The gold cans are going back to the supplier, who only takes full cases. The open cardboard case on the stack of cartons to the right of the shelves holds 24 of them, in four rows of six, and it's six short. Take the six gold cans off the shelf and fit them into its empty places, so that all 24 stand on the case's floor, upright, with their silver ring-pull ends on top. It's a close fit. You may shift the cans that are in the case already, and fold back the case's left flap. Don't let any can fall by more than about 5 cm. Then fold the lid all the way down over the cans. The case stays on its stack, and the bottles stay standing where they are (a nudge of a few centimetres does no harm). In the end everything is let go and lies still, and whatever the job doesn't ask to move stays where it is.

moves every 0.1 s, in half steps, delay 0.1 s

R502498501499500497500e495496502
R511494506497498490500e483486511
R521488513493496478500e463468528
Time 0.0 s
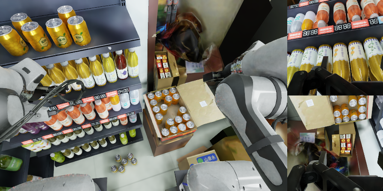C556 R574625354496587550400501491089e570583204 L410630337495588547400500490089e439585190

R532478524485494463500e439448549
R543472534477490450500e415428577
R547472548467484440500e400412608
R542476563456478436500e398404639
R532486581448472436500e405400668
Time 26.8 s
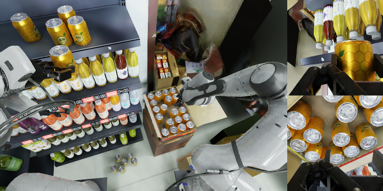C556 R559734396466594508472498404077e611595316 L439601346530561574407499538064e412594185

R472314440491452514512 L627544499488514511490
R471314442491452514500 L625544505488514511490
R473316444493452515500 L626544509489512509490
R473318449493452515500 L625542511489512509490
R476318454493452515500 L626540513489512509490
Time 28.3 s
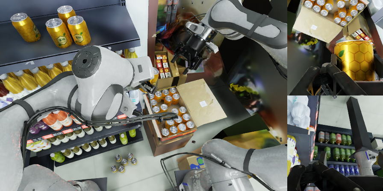C556 R539637380450579464554496416089e617581294 L509628349536582545423500564064e420563223

R433362418495454520500 L579534567492510506490
R442396423495462515500 L559526562494508504490
R454420430495468513500 L545516555497508503490
R476448447497478509500 L527504539501508503490
R491464463497486508500 L512492525503506503490
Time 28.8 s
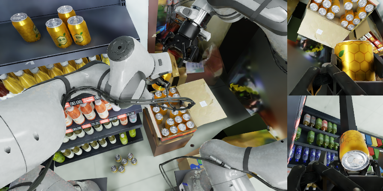C556 R527620370453575453570499429089e614580297 L520636358536585538425502566064e429558239

R503472473496490507500 L502486513506506502490
R506476477496492505500 L496482507506506502490
R506476477496492505500 L494482506506506502490
R504476476496492505500 L492484504506506502490
R504480482499494504500 L492486504506504502490
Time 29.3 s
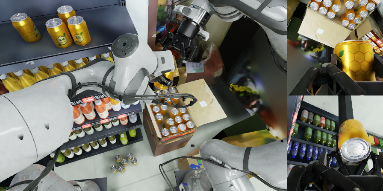C556 R526619368453573451572500430089e615581297 L522635360536585538426502567064e431558242

R504486489 L490490503
R504494493 L489494501
R505500498 L489496501
R504502499 L492498499
R502504501 L495502496
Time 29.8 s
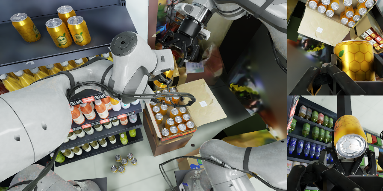C556 R527616367452572450573501432089e615581297 L521634361537584539427500568064e430558242

R500504500 L498504495
R498504499 L498506495
R498504499 L498506495
R498504499 L497504497
R500504500 L499502497
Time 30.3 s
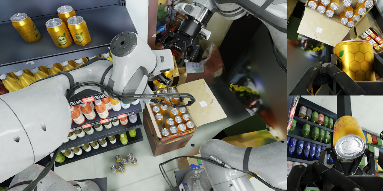C556 R527616367453573450573501432089e614580296 L521634360536585539427500568064e430558241

R500504500
hold
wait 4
R496518501
R492536497
R485548493
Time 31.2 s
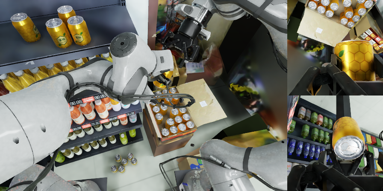C556 R527618366453573450573500432089e614580296 L521634360536585539427500568064e430558241

R480554489
R480546489
R480536489
R487522494
R492512499
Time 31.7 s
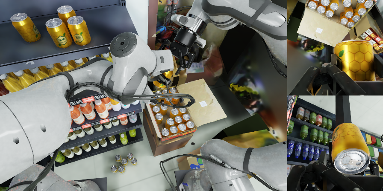C556 R524626363454573449573499432089e615580295 L521634360536585539427500568064e430558241

R493504502
R494500504
R494498504504500501460
R494498504504500501460
R495498502502500501460
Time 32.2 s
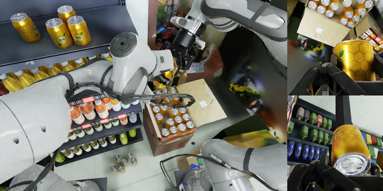C556 R524626363453573450573499432077e615580294 L521634360536585539427500568064e430558241

R495498502502500501460
R497500501502500501460
R497500501502500501460
R497500501500500500460
R500500500500500500460
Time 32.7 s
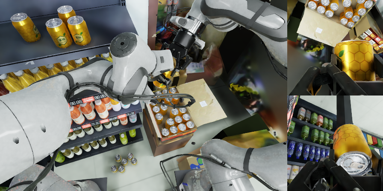C556 R524626363453573450573500431063e616580294 L521634360536585539427500568064e430558241

hold
hold
hold
hold
L498500499500500500525
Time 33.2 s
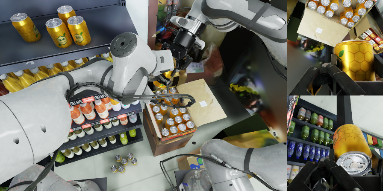C556 R524626363453573450573500431063e616581294 L521634360536585539427500568064e430558241

L496498499500500500525
R505506510 L489492490500500500525
R513510517 L481488481500500500518
R527520532 L465482465497500501509
R539530547 L450478449
